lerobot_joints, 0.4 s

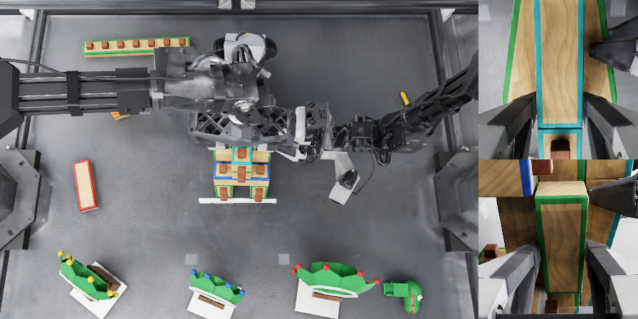R joints -25 27 55 -24 -82 -80, 100 -43 106, 2 100 -1, 13 1 99, 31. L joints 8 24 -14 1 79 -80, 71 -8 143, 1 -1 -100, -3 -100 1, 31. Camera -156 -1 806, 29 0 -96, 0 -100 0
{"right_j1.pos": -25.1, "right_j2.pos": 26.7, "right_j3.pos": 55.0, "right_j4.pos": -23.9, "right_j5.pos": -81.8, "right_j6.pos": -80.5, "right_grip.pos": 55, "left_j1.pos": 7.7, "left_j2.pos": 24.2, "left_j3.pos": -14.3, "left_j4.pos": 0.9, "left_j5.pos": 78.8, "left_j6.pos": -80.0, "left_grip.pos": 55}

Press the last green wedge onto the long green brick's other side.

{"right_j1.pos": -22.1, "right_j2.pos": 26.4, "right_j3.pos": 54.9, "right_j4.pos": -18.7, "right_j5.pos": -81.8, "right_j6.pos": -81.5, "right_grip.pos": 0, "left_j1.pos": 7.0, "left_j2.pos": 24.1, "left_j3.pos": -14.5, "left_j4.pos": 0.0, "left_j5.pos": 77.0, "left_j6.pos": -79.2, "left_grip.pos": 0}
